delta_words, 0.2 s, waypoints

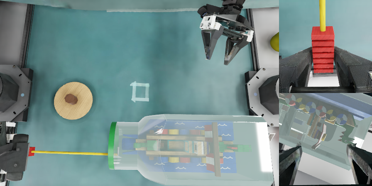R 231 510 214, -24 40 -89, 92 39 -8, 60. L -329 559 -49, 14 99 -3, -2 -3 -100, 23. Camera 667, 1 98 21, 100 -1 0

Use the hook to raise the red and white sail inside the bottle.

R tipaway 0 open 1 L left 42 down 13 away 8 tipaway 1 cw 3 tipleft 2 close 23
